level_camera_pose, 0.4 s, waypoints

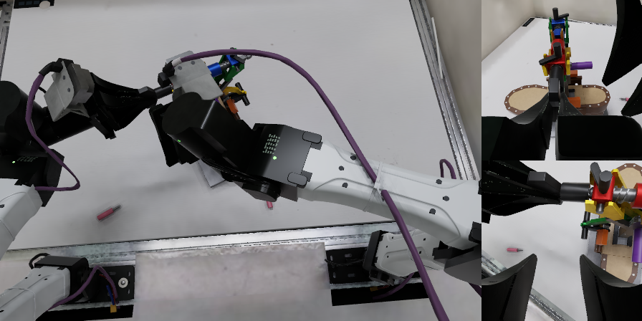R -117 558 253, -59 50 63, 80 23 56, 50. L -167 545 309, 90 -1 44, 44 7 -90, 9. Camera 804, -1 94 33, 100 1 0
R471639313441550563580523556050 L458636327590499544544507410009

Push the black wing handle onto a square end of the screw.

R471640313441550563579523556051 L459636327590499544534564431000
